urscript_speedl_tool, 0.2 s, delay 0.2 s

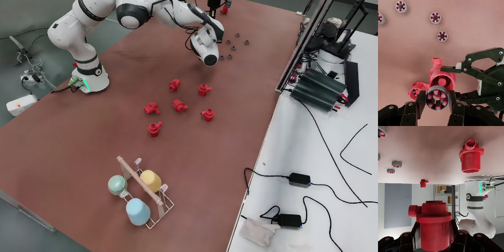R 179 685 1245, 8 18 98, -100 3 7, 49. L 173 627 1259, 1 100 2, -7 2 -100, 35. Camera 859, 5 80 60, 100 -6 0

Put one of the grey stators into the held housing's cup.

speedl(in_tool([0.000, 0.000, 0.000, 0.00, 0.00, 0.00]), a=5) # right
rq_move(225) # right
speedl(in_tool([-0.001, 0.000, 0.023, 0.00, 0.00, 0.00]), a=5) # left
rq_move(255) # left
